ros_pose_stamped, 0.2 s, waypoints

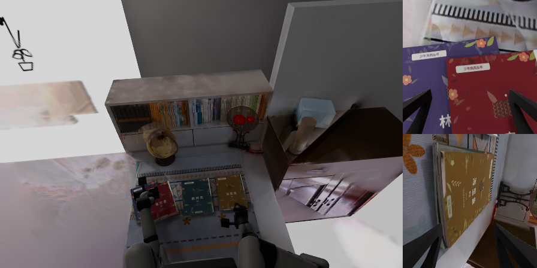R 391 -222 74, 88 6 -48, 47 4 88, 61. L 536 279 76, 66 7 -75, 15 -99 5, 90. Camera -113 -13 1204, 70 -4 -71, -8 -100 -3
right_pose: {position: {x: 0.3907, y: -0.2219, z: 0.0741}, orientation: {x: 0.584, y: 0.629, z: 0.374, w: 0.350}}
right_gripper: {position: 0.0606}
left_pose: {position: {x: 0.5365, y: 0.2791, z: 0.0758}, orientation: {x: -0.931, y: -0.080, z: -0.356, w: 0.004}}
left_gripper: {position: 0.0899}

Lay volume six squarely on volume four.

right_pose: {position: {x: 0.3816, y: -0.1879, z: 0.0645}, orientation: {x: 0.583, y: 0.634, z: 0.378, w: 0.339}}
right_gripper: {position: 0.0608}
left_pose: {position: {x: 0.5393, y: 0.2966, z: 0.0899}, orientation: {x: -0.935, y: -0.032, z: -0.353, w: -0.006}}
left_gripper: {position: 0.0894}
